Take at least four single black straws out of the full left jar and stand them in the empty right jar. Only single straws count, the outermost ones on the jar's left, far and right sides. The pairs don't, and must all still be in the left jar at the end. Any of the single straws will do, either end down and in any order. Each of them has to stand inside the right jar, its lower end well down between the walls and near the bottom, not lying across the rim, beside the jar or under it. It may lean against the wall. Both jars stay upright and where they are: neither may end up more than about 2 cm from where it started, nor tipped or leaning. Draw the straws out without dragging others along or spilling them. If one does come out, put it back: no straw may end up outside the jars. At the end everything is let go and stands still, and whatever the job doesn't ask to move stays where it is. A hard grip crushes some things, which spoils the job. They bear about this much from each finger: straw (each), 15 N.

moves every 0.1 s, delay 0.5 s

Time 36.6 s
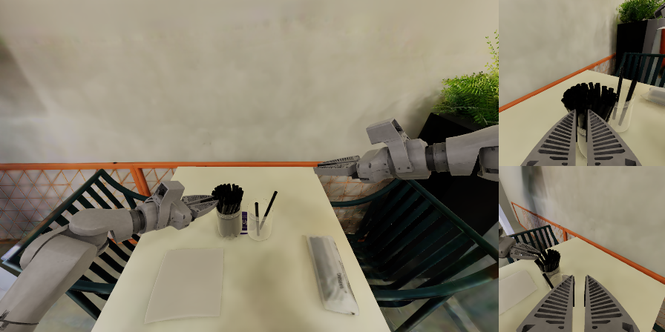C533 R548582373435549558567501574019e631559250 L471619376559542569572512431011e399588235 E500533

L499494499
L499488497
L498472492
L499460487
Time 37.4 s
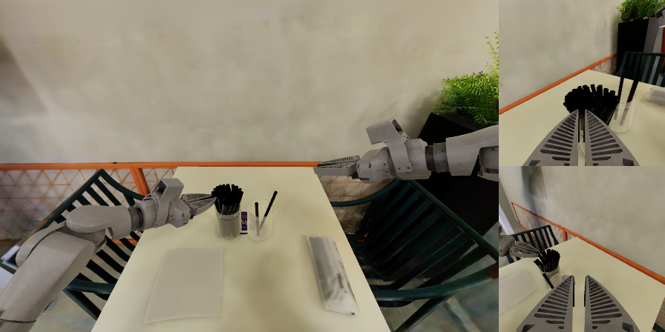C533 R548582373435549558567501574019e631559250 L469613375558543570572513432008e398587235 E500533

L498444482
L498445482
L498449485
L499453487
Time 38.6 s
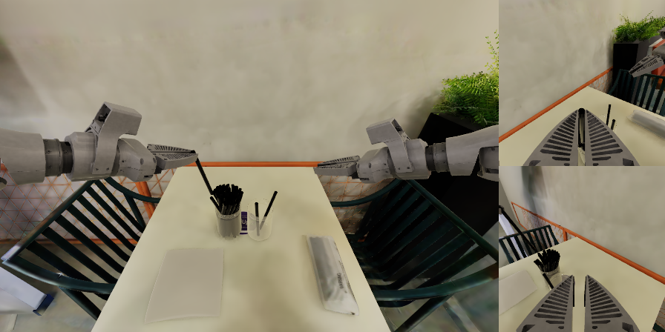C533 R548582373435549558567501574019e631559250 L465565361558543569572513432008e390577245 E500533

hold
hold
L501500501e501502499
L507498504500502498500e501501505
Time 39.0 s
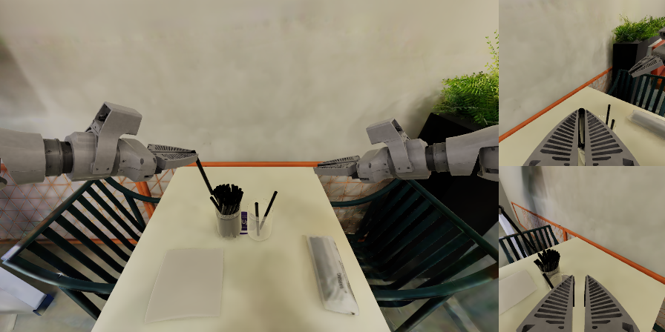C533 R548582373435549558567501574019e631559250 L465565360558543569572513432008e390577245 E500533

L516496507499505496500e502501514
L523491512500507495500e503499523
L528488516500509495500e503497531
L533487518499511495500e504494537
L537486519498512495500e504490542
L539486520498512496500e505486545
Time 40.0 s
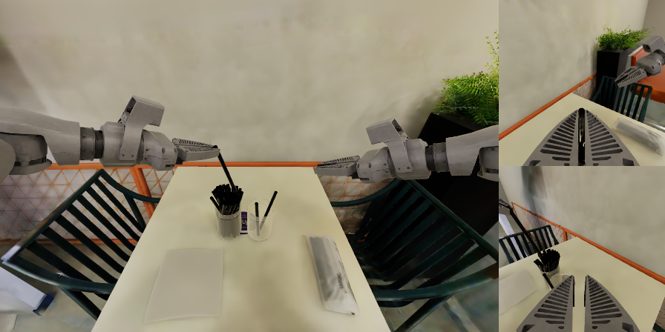C533 R548582373435549558567501574019e631559250 L483564366574540553558502418008e392575262 E500533

L527503519497510505500e510466541
L520505520498508507500e510464537
L513508520498507508500e510463532
L506510520498505508500e510463528
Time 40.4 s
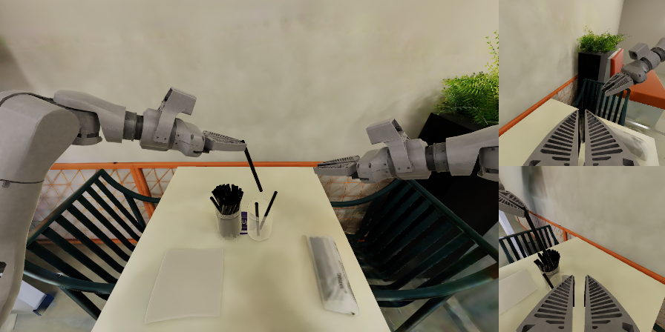C533 R548582373435549558567501574019e631559250 L500564372584542535541494409008e395566279 E500533

L500510520498504509500e509464523
L494509519499503509500e509467519
L491506518500501508500e507471514
L491505515500500506500e506477510
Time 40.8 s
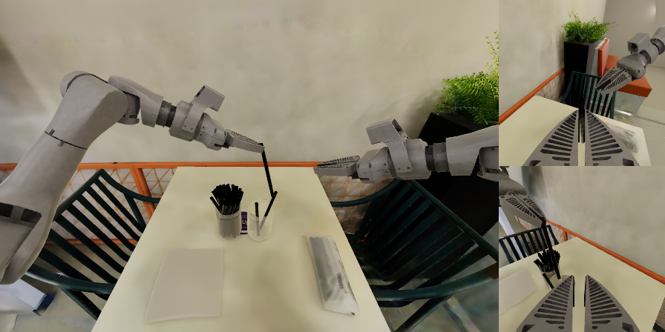C533 R548582373435549558567501574019e631559250 L510570377583551520529491405008e399554294 E500533

L491503512500500505500e504483507
L494501508500501503500e503489505
L497499505e502495502
L500499502
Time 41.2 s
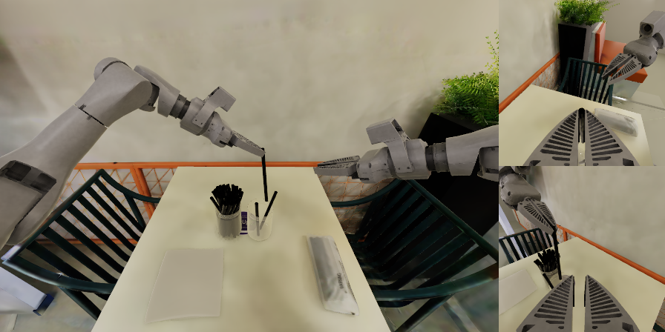C533 R548582373435549558567501574019e631559250 L509577383577562514526490404008e402542302 E500533

hold
hold
hold
hold
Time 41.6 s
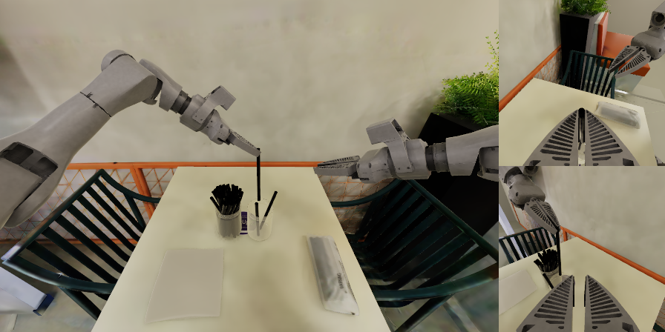C533 R548582373435549558567501574019e631559250 L506577386574565513526490404008e403537304 E500533

hold
hold
hold
L500523503e500511498
L500572506e501534493
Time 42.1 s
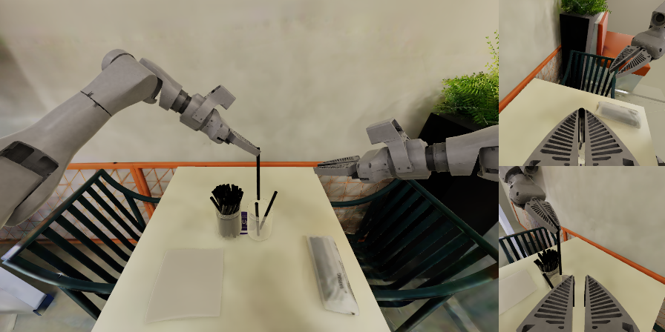C533 R548582373435549558567501574019e631559250 L506577386574566514526490404008e404538304 E500533

L499614501e502552487
L500605491e501546486
L500555491e500524491
L499516497
L499502501
hold
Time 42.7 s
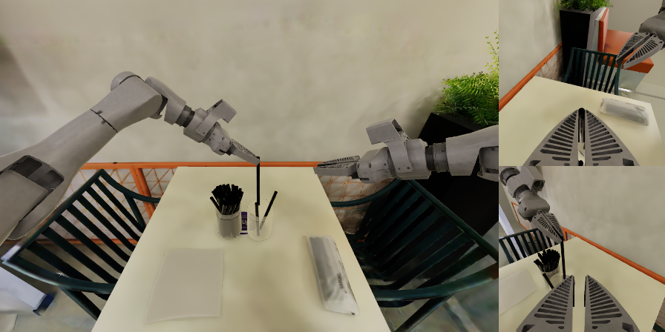C533 R548582373435549558567501574019e631559250 L507605388574565514526492404008e404546302 E500533

hold
hold
hold
L499506502
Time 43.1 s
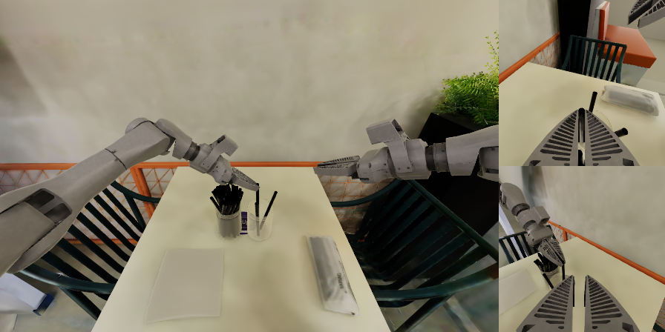C533 R548582373435549558567501574019e631559250 L507613386574566513525491404008e404553300 E500533

L500512502500498500500
L500510501500499500512
L501504498500500500512
L501500499500500500508
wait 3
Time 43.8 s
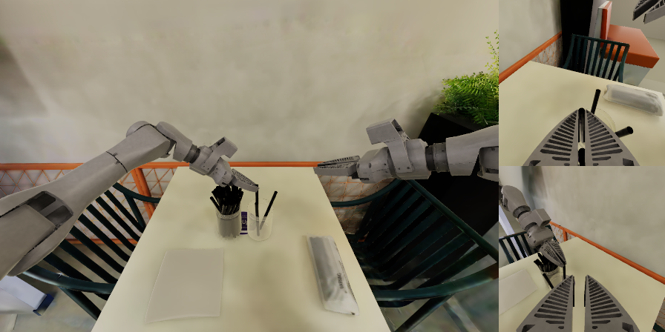C533 R548582373435549558567501574019e631559250 L506616387574566515527491404012e405554300 E500533

hold
L500488500
L499476501
L490462497503498498500
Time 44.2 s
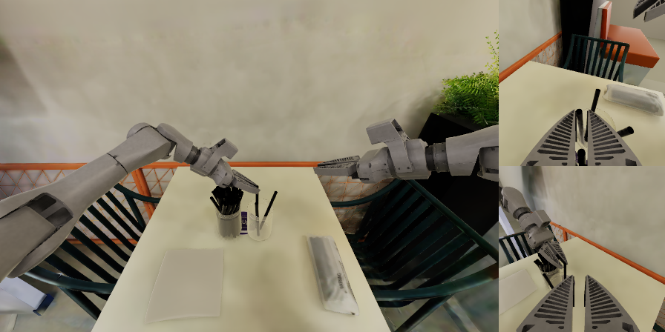C533 R548582373435549558567501574019e631559250 L506616387574566515527491404018e404553299 E500533

L480457493506495496500
L465466485506493495500
L457475479505493495500
L453480477505493496500
L454480477505493496500e468485443
L454480477505493496500e473480442
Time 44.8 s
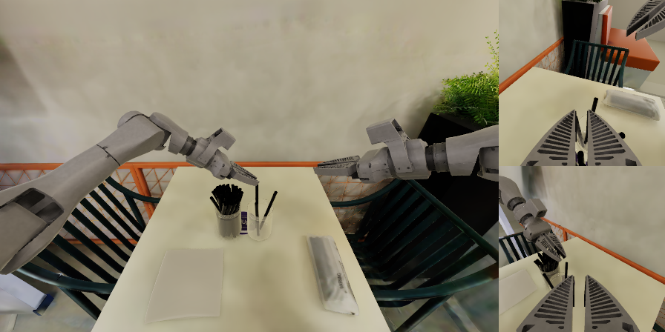C533 R548582373435549558567501574019e631559250 L503602387575562521530495405018e399552294 E500533

L453480478505493497500
L456484476505494496500
L457487475504494496500
L458490474503494495500e497522449
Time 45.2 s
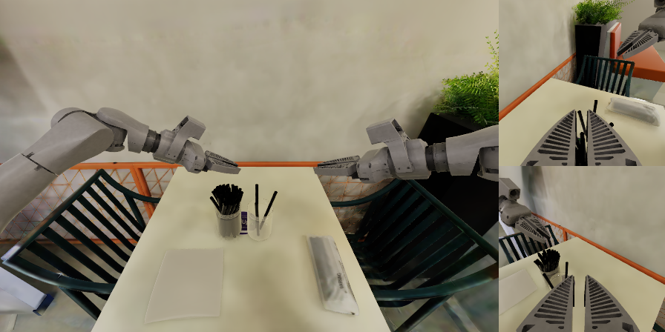C533 R548582373435549558567501574019e631559250 L486587380578553535540501408018e386549274 E500533

L459491472502494494500e502536453
L476500483499496495500
L495508492498499498500
L501505498
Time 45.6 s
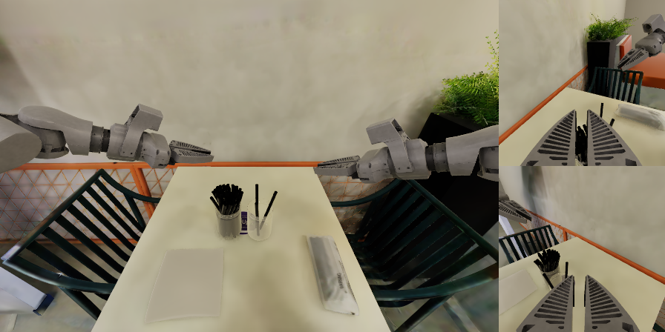C533 R548582373435549558567501574019e631559250 L466571375576543549550510414018e379545252 E500533

hold
hold
hold
L497510505500499500500e501504501
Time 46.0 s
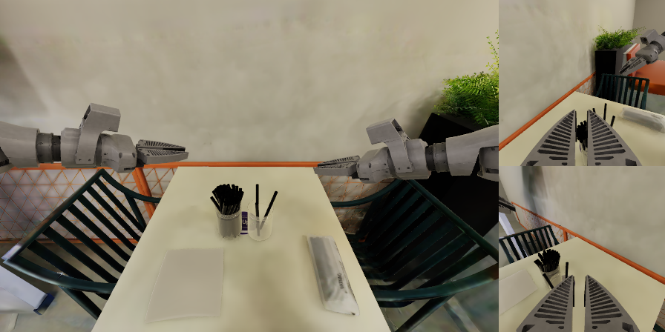C533 R548582373435549558567501574019e631559250 L456569368575538554555509417018e379551240 E500533

L492539516501496499500e504518501
L491573524502494499500e510534501
L501597519502494498500e516545500
L516601507502496498500e520548498
L527587495e520541497
L524554492501500499500e515527498
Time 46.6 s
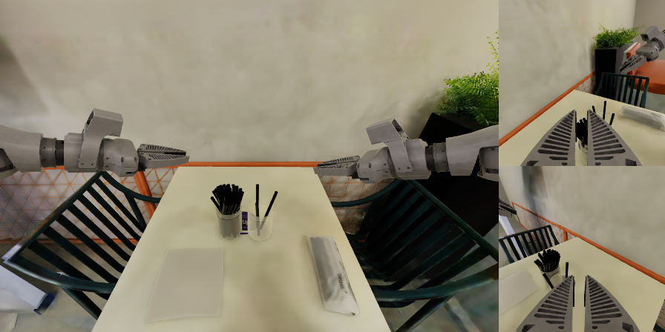C533 R548582373435549558567501574019e631559250 L455581372573538556557510419018e381557240 E500533

L511520496e507512499
L502502501
L500498502
L499498502
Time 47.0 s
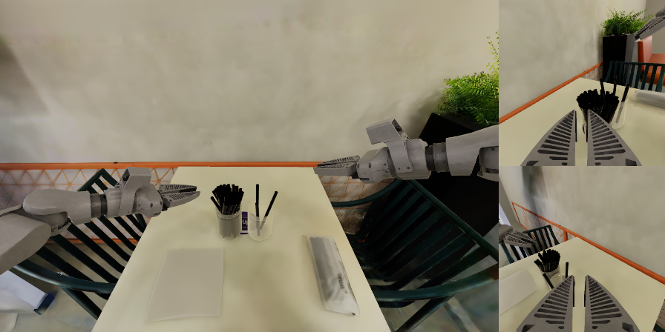C533 R548582373435549558567501574019e631559250 L460616374571537560561510421018e385569239 E500533

L499498502
L500499502
L500499502
hold
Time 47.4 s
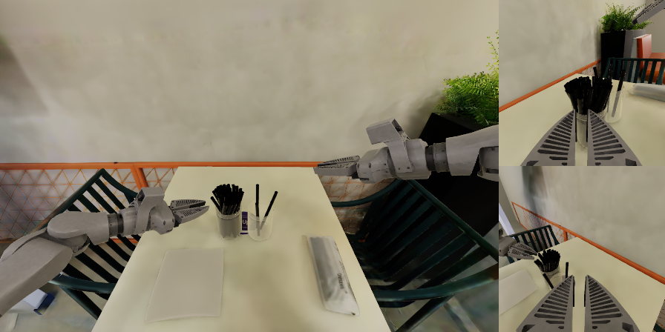C533 R548582373435549558567501574019e631559250 L463622372572537559560510421018e388574239 E500533

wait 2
L504499504
L509497507
L509497508
L510496508
L511495509
L508495506
